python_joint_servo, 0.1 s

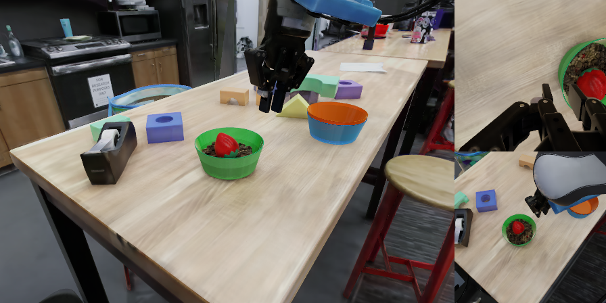R joints 5 -13 -2 -144 15 134 3, 450 60 101, 3 19 -98, 18 97 19, 26. Camera 158 425 263, 65 -58 -48, -67 -74 -1
arm.servo_j([0.086, -0.229, -0.029, -2.522, 0.255, 2.345, 0.059])
arm.gripper.move(0.026)

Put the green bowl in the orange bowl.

arm.servo_j([0.108, -0.183, -0.043, -2.510, 0.335, 2.380, -0.006])
